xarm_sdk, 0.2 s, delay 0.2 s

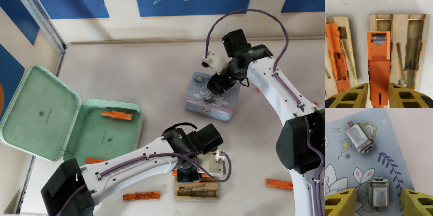R 498 -85 92, 25 33 -91, 79 -61 -1, 44. L 188 -2 81, -1 -15 -99, -100 -4 2, 18. Camera 11 7 856, 45 11 -89, 5 -99 -10
right.set_servo_cartesian([498.2, -85.5, 92.5, -179.7, -24.8, 52.2])
right.set_gripper_position(403)
left.set_servo_cartesian([187.8, -1.8, 81.2, 179.0, -8.5, -87.6])
left.set_gripper_position(163)

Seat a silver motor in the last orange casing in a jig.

right.set_servo_cartesian([498.7, -85.3, 91.6, -179.4, -24.7, 52.1])
right.set_gripper_position(115)
left.set_servo_cartesian([251.9, 107.0, 119.9, 179.5, -9.8, -92.3])
left.set_gripper_position(38)
